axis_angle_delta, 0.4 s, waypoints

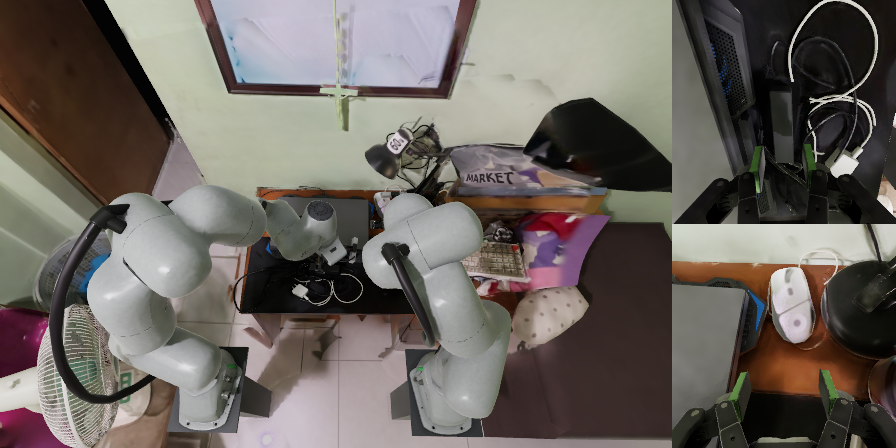R 513 -211 73, 58 7 -81, 9 -100 -2, 73. L 347 21 72, 2 2 -100, -100 8 -2, 43. Camera -153 -41 1170, 51 1 -86, 2 -100 -1

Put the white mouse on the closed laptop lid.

right position: 6.9 -1.2 0.8; rotation: 0.18 -0.36 0.92 4.5; gripper: 7.3
left position: 0.9 -0.8 0.2; rotation: -0.77 0.63 -0.13 1.8; gripper: 4.3
